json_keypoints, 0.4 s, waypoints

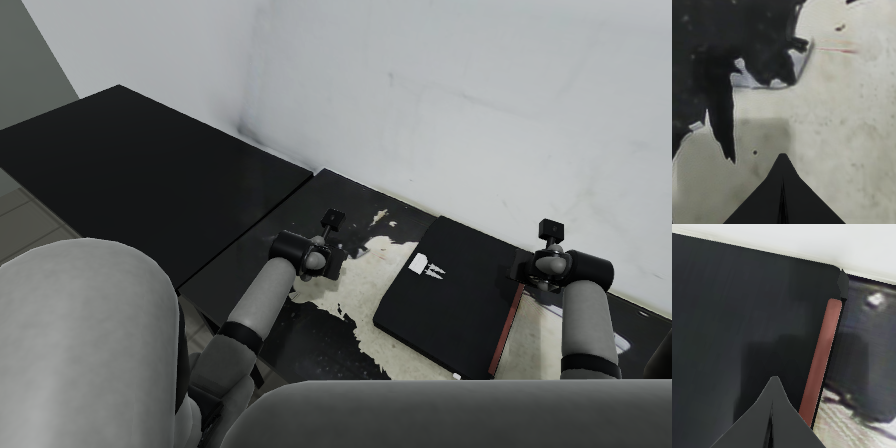R 513 -364 70, 61 -9 -79, -32 -94 -14, 0. L 539 67 69, 49 -34 -80, -48 -87 8, 0. Base. Camera 64 60 708, 68 0 -73, 0 -100 -1
{"right": {"points": [440.6, -352.3, 164.8, 516.5, -354.3, 71.4, 510.1, -373.0, 68.6]}, "left": {"points": [479.9, 107.8, 164.8, 534.0, 57.9, 69.5, 543.7, 75.3, 67.9]}, "base": [0.0, 0.0, 0.000]}

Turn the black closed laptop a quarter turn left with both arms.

{"right": {"points": [425.6, -371.3, 164.5, 499.0, -370.8, 68.9, 491.1, -388.7, 64.9]}, "left": {"points": [478.4, 73.5, 161.6, 521.0, 14.5, 65.7, 532.3, 30.7, 62.8]}, "base": [0.0, 0.0, 0.001]}
